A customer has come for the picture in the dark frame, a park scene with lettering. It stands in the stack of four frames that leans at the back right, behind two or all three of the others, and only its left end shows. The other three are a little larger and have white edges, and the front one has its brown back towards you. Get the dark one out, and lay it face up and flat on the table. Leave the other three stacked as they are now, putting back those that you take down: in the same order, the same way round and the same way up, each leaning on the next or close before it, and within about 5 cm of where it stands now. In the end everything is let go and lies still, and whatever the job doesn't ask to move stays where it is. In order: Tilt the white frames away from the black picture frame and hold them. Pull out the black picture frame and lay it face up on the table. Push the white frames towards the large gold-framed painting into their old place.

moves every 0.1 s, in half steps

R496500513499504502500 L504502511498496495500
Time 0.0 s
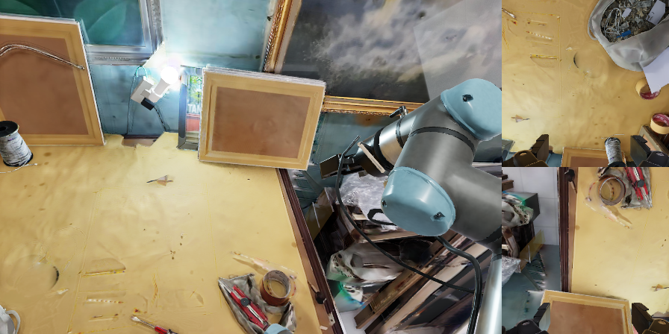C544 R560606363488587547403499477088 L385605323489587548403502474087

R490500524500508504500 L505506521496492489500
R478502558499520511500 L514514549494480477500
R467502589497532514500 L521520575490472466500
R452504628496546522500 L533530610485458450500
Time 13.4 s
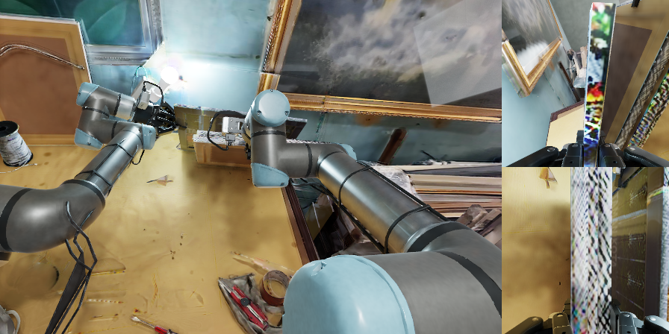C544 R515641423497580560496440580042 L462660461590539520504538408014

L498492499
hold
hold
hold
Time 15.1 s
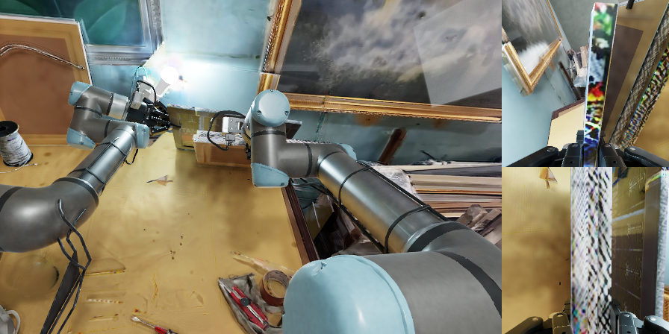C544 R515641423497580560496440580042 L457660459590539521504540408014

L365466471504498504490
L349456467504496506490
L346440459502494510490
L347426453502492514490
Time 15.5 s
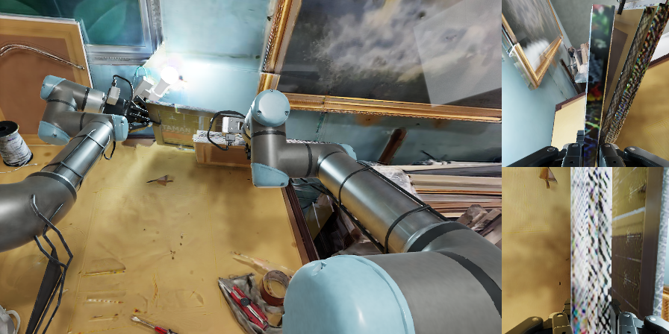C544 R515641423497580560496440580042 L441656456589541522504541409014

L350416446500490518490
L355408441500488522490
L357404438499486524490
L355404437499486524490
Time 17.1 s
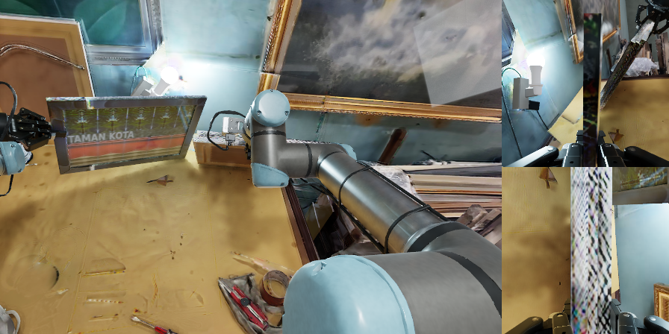C544 R515641423497580560496440580042 L385642415575539553548524415014

L516520320484464461490
L522514317485468463490
L526506317483466462490
L530500318480466463490
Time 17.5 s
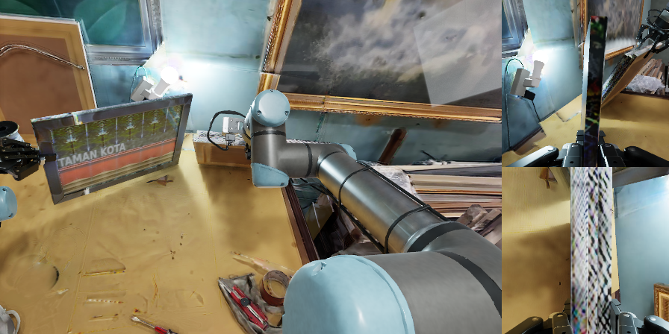C544 R515641423497580560496440580042 L387645391571530563565507424014

L533492322475464461490
L534486327471464459490
L533480344469462460490
L532476359466462461490
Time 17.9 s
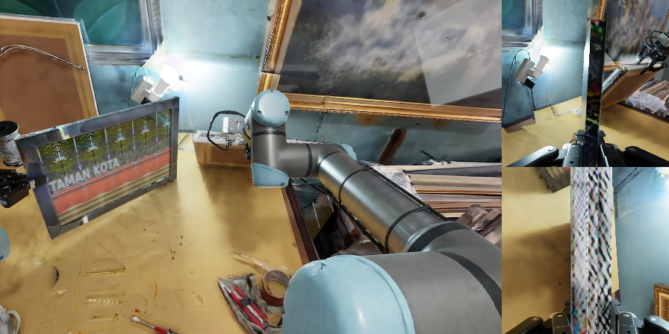C544 R515641423497580560496440580042 L391644373567526570574490433014

L527474391467464463490
L525474419468464466490
L520478447473472473490
L515482470479476479490
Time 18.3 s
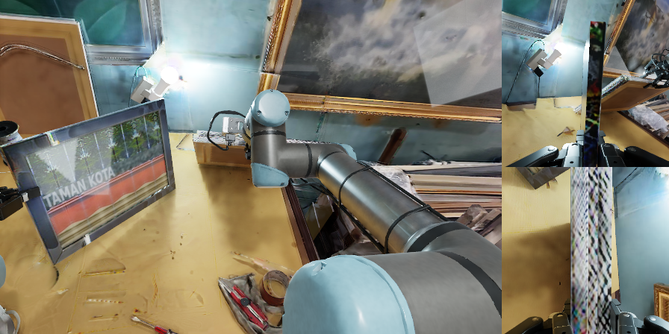C544 R515641423497580560496440580042 L394641361559527576580470448014

L509488482487484487490
L504494491491490491490
L503496495496496496490
L502498496
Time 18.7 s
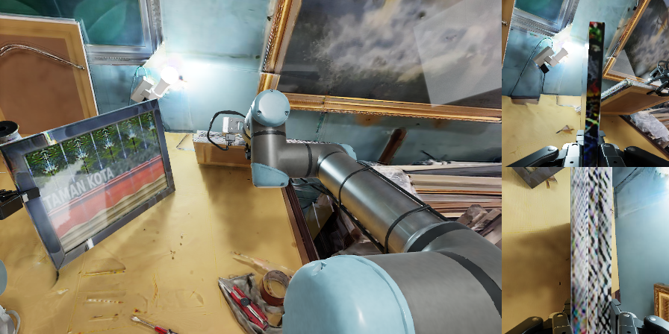C544 R515641423497580560496440580042 L395640359556528578581463455014

hold
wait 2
L503498499497496496490
L504496500494494495490
R500502500498500499514 L509488504486484488490
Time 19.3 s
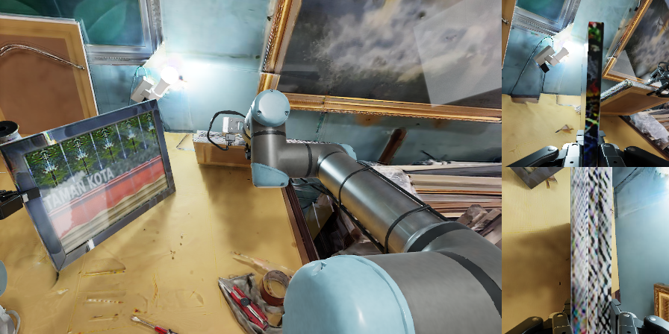C544 R515641423497580560496440580042 L395639358556529578581461456014

R500502500498500499509 L512482508479476483490
R500502500498500499509 L515476514471466477490
R499502502500500500509 L518472518467460472490
R500496509498500499507 L515472523463456471490
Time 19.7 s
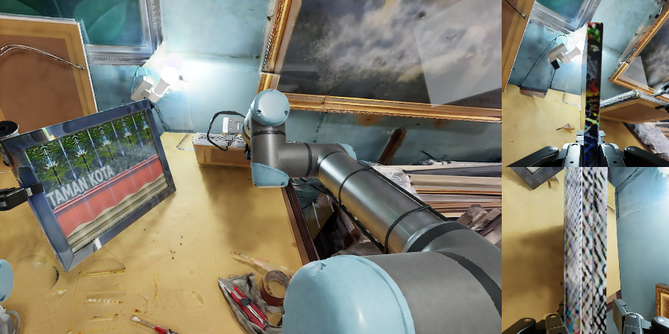C544 R515641423497580559496441580052 L397637360550532581582452468014

R501490516496500500500 L512472526461454467490
R499482533489500499500 L503476530459454466490
R499474547483502498500 L496480536457454465490
R498468571480502499500 L480488541456456463490
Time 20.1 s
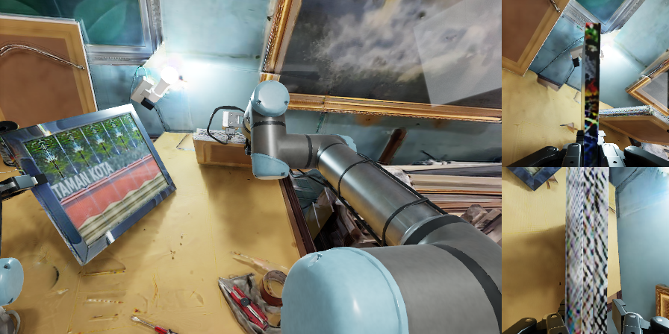C544 R515639426498583556496444583051 L398634363538541583577436496014

R498464590479502498500 L465496548457460461490
R498462608485500499500 L447510552456464458490
R497464619489500499500 L433520554458466455490
R498470626494500499500 L422538553457468452490
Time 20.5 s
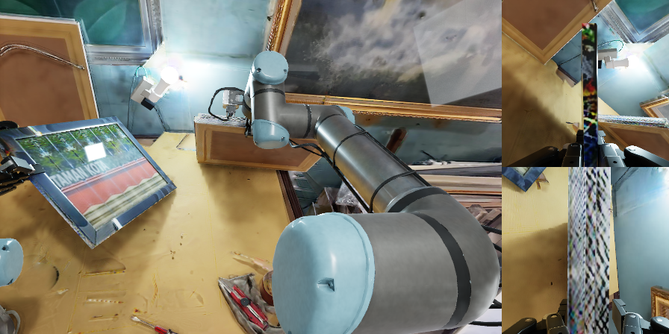C544 R514634438498586551496449586051 L393634369534549580563425520014

R498476631 L414550551458470450490
R499484633497500501506 L410566547459472448490
R499490633498500499506 L407578543459474448490
R498498635498500499510 L410592529469482451490
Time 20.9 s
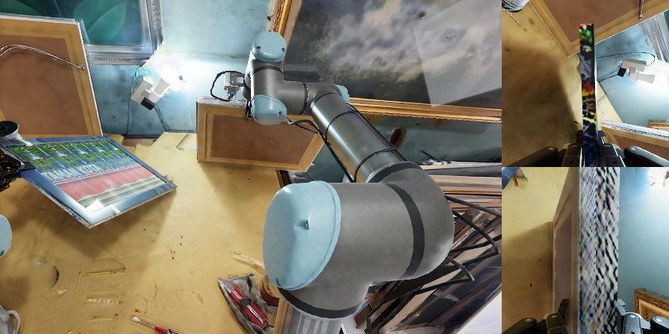C544 R514631452498587550496450587051 L384640374535555576546419537014

R498506635498500499510 L414602515478488454490
R498512635500500500511 L427610495495492460490
R498516635500502500509 L437616478508496466490
R497522632500502500512 L452618465513498478490
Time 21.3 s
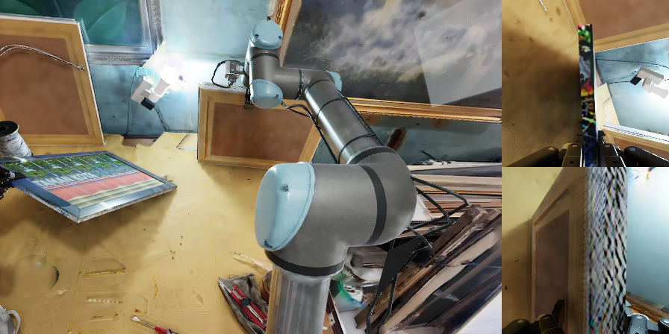C544 R513631468498587550496450586061 L374652376542553574528415546014

R498530631498502499511 L465620458516498486490
R499530629497500501523 L476624459506500496514
R498530626497500501521 L483626462499500502505
R499532615497500501517 L486626471489500508519
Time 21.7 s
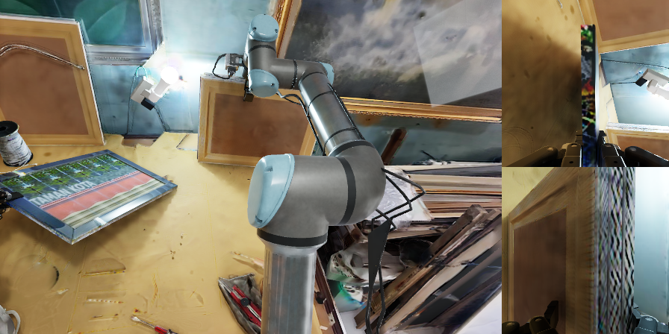C544 R512633485498587550496450587078 L370668371544548576523412541018

R499530606498500499515 L489628477481500511517
R500526589 L490626484478500513524
R500524576 L494622490475500514524
R501522556 L496616494475500514527
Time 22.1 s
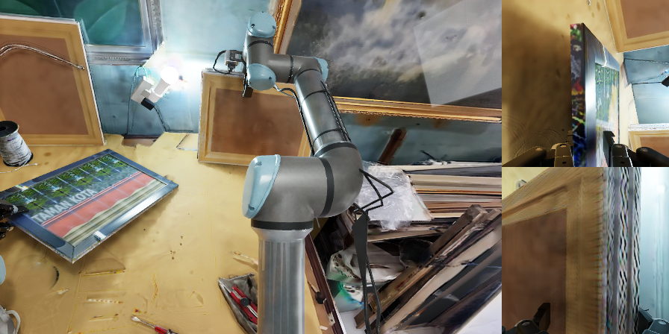C544 R512635497498587550496450587088 L369682369542556572528417548038

R501518543 L501608498475500514526
R502508528 L502592501478500513528
R503498517 L503576504481500511526
R504486506 L501558503487500509522
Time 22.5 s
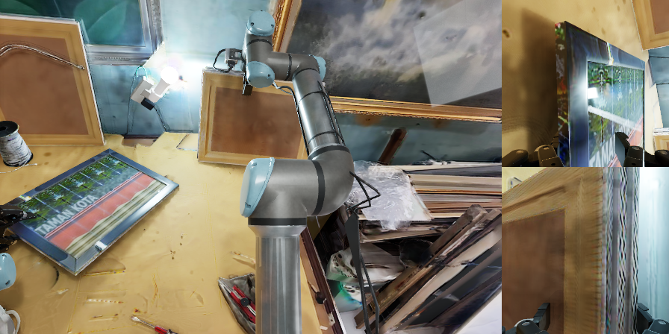C544 R512636501498587550496450587088 L369692368539563567531423555059

R504478500 L501544503490500506519
R504466493 L498528504494500504511
R503456490 L499518502496500503510
R504464493 L499512502
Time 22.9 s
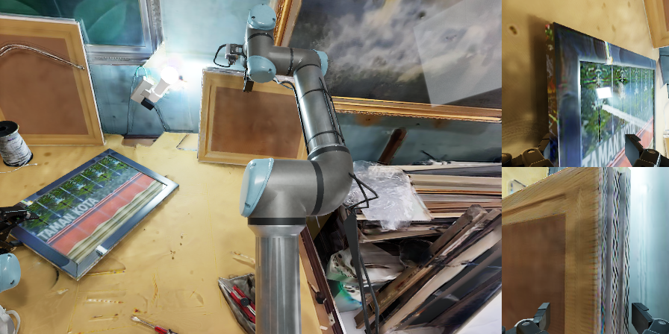C544 R512631500498587550496450587088 L369697369537567564533426558079

R503476495 L499506502
R504488497 L499506502
L499504502
R503504499 L497504501
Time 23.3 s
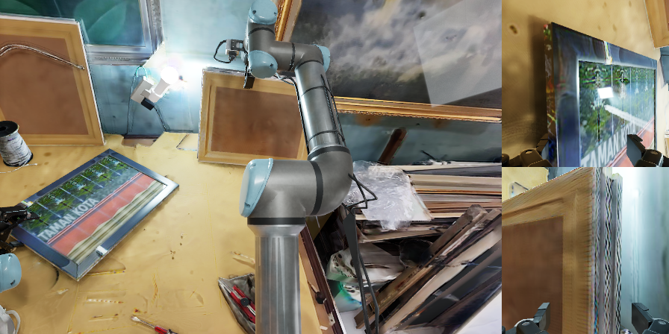C544 R512628500498587550496450587088 L369697369537567564533426558081

R502506501
R502508501
R502508501
R502508501
R502508501
R502508501
R502508501
R502506501
R502504501
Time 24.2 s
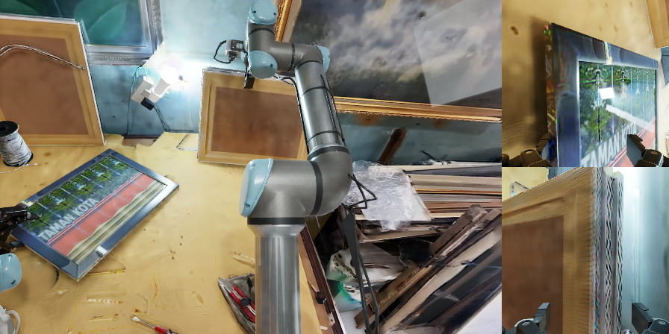C544 R512629500498587549496451587088 L369698369537567564534426558081

hold
hold
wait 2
R501488494504500500500 L498500495
R501478489508500502500 L495500488
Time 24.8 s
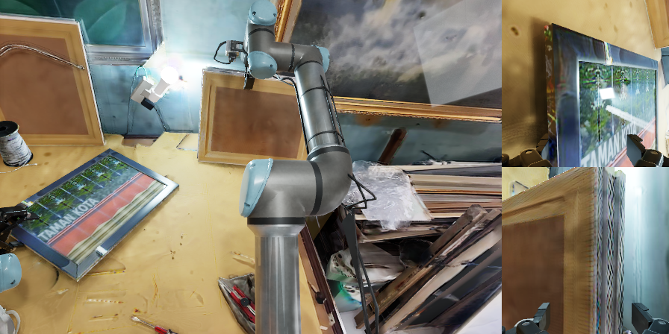C544 R512629500498587549496451587088 L369698369537567564534426558081

R503458463519500503500 L487500476
R503438441528500503500 L484500465
R505434409532500503500 L475496452
R506434380537500503500 L469492440
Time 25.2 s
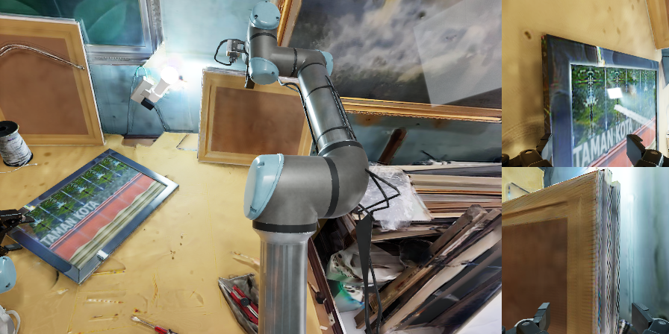C544 R512624494498582557496443582088 L367698365537567564534426558081

R506444358535500502500 L467458437
R506454344535500502500 L467424437
R505466337531500500500 L473386446
R506474335529500501500 L478358455
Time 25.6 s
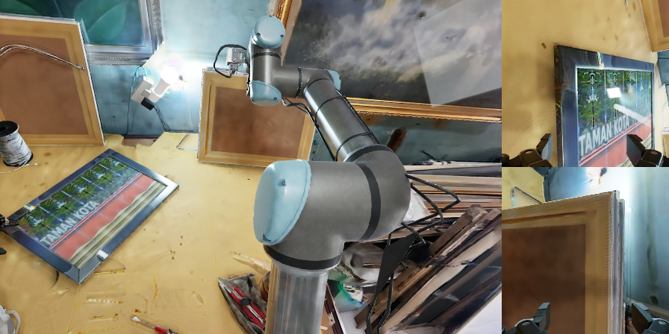C544 R513618477497573568497432573088 L363690358537567564534426558081

R504482348524500501500 L485342468500500500505
R504486361521500502500 L489332477500500500505
R502492392515500501500 L493340483500500500506
R503494417513500502500 L497350487500500500506
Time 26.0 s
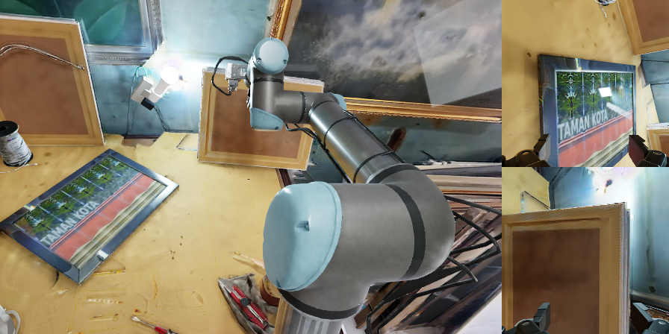C544 R514617461497567574497426567088 L361671355537567564534426558085

R501496445509500500500 L500380491
R501496467 L501408494
R501496480 L502440496
R499496488 L501464498
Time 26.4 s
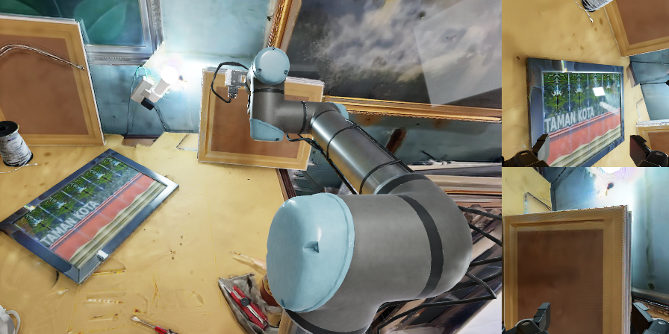C544 R514617456497565576497424565088 L361659355537567564534426558086

R499496493 L501482498
R498496495 L501490498
R497496496 L501496498
R499496497
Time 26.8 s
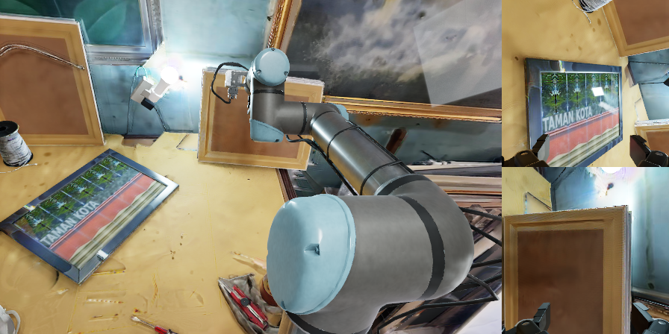C544 R514616456497565576497424565088 L361657354537567564534426558086

R499496497
R499496497
hold
hold
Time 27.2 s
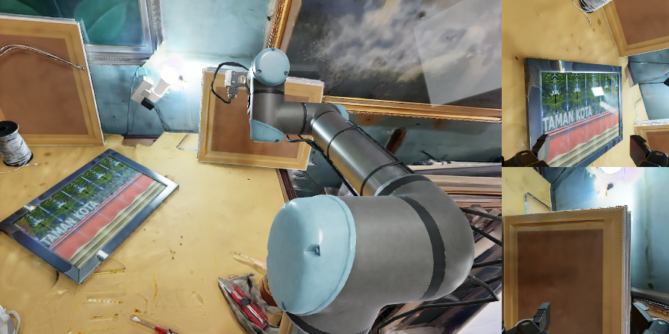C544 R514616455497565576497424564088 L361657354537567564534426558086

hold
hold
hold
hold
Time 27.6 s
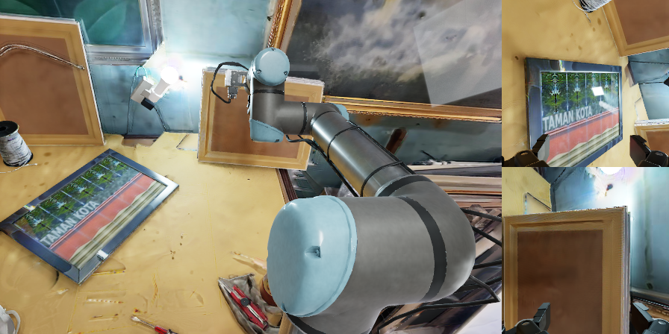C544 R514616455497564576497423564088 L361657354537567564534426558086

hold
hold
hold
hold
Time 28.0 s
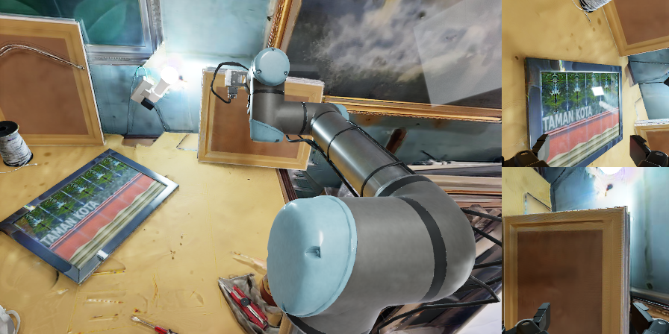C544 R514616455497564576497423564088 L361657354537567564534426558086

done
